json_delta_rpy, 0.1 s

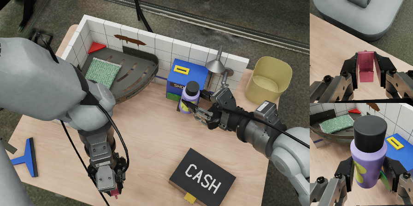R 462 112 248, 40 79 -47, 89 -46 -2, 41. L 196 226 129, -33 -21 -92, -54 84 0, 21. Camera 83 78 994, 41 14 -90, 32 -95 0

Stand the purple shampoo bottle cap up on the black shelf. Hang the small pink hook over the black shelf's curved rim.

{"right": {"position": {"x": 9.1, "y": 25.1, "z": 3.1}, "rotation": {"roll": -0.6, "pitch": 0.1, "yaw": 0.0}, "grip": 0.00}, "left": {"position": {"x": 0.2, "y": -0.5, "z": 0.3}, "rotation": {"roll": 0.0, "pitch": 0.0, "yaw": -0.2}, "grip": 0.00}}
